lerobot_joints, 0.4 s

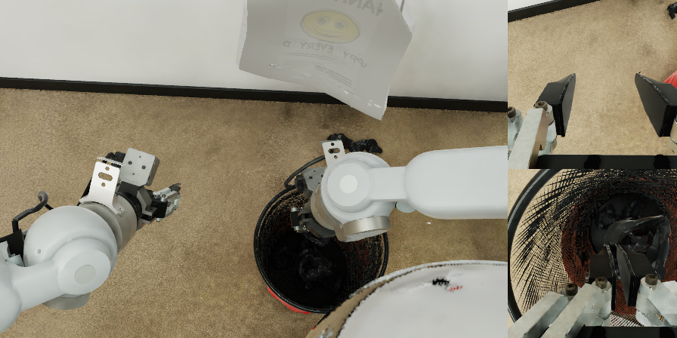R joints 30 61 -87 108 148 -11 53, 345 -19 257, 6 16 -99, 19 -97 -14, 10. L joints -24 -8 77 -135 -100 20 -43, 383 225 372, 55 -16 -82, -27 -96 0, 55. Camera 115 65 1180, 34 1 -94, 4 -100 0
{"right_j1.pos": 30.2, "right_j2.pos": 60.9, "right_j3.pos": -87.1, "right_j4.pos": 108.3, "right_j5.pos": 148.5, "right_j6.pos": -11.0, "right_j7.pos": 52.9, "right_grip.pos": 11, "left_j1.pos": -23.9, "left_j2.pos": -8.0, "left_j3.pos": 77.3, "left_j4.pos": -135.2, "left_j5.pos": -100.0, "left_j6.pos": 20.1, "left_j7.pos": -43.0, "left_grip.pos": 56}

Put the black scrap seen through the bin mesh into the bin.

{"right_j1.pos": 19.8, "right_j2.pos": 61.2, "right_j3.pos": -84.9, "right_j4.pos": 103.7, "right_j5.pos": 149.9, "right_j6.pos": -1.4, "right_j7.pos": 51.9, "right_grip.pos": 0, "left_j1.pos": -23.9, "left_j2.pos": -8.0, "left_j3.pos": 77.3, "left_j4.pos": -135.2, "left_j5.pos": -100.0, "left_j6.pos": 20.1, "left_j7.pos": -43.0, "left_grip.pos": 57}
